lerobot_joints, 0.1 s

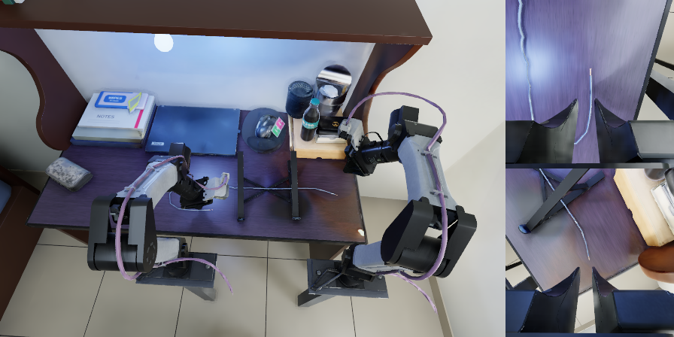R joints -13 80 69 -65 -38 -69, 277 -235 175, 31 56 -77, 87 -50 -1, 15. L joints 1 75 37 -50 25 86, 192 212 43, 5 -43 -90, -100 -7 -2, 21. Camera -152 29 854, 52 2 -86, 5 -100 1
{"right_j1.pos": -13.1, "right_j2.pos": 80.4, "right_j3.pos": 68.7, "right_j4.pos": -65.4, "right_j5.pos": -37.8, "right_j6.pos": -68.9, "right_grip.pos": 18, "left_j1.pos": 0.8, "left_j2.pos": 74.8, "left_j3.pos": 37.2, "left_j4.pos": -49.7, "left_j5.pos": 25.3, "left_j6.pos": 86.3, "left_grip.pos": 25}

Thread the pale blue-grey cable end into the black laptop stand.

{"right_j1.pos": -13.1, "right_j2.pos": 80.4, "right_j3.pos": 68.7, "right_j4.pos": -65.4, "right_j5.pos": -37.8, "right_j6.pos": -68.9, "right_grip.pos": 18, "left_j1.pos": 1.4, "left_j2.pos": 78.1, "left_j3.pos": 34.4, "left_j4.pos": -45.6, "left_j5.pos": 25.5, "left_j6.pos": 87.4, "left_grip.pos": 25}
